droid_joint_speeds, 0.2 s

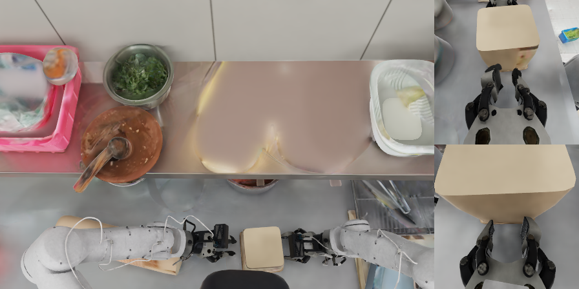R joints -150 44 104 -101 -41 -24 -36, 311 -153 28, -6 84 -55, 100 7 0, 59. L joints 157 52 -123 -114 23 -9 20, 301 17 82, 1 -86 -52, -100 -1 0, 21. Camera 144 0 1324, 38 5 -92, 3 -100 -5

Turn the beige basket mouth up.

[0.02, 0.00, -0.02, -0.01, -0.04, -0.02, 0.01, 0.51, 0.13, 0.19, -0.13, -0.13, -0.28, 0.44, -0.19, 0.83]
